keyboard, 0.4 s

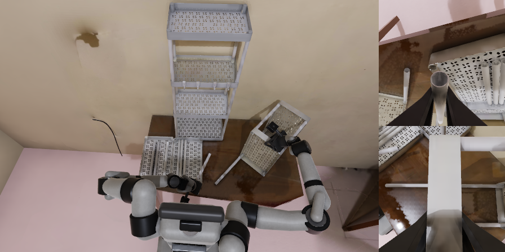R 421 1060 572, -42 82 39, 69 1 72, 34. L 37 1261 404, 22 92 31, -90 7 44, 15. Camera 1373, 1 85 53, 100 -1 0

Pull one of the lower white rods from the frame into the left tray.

R> x34 L> a101 r2 w37 i1 q8 j1 x15
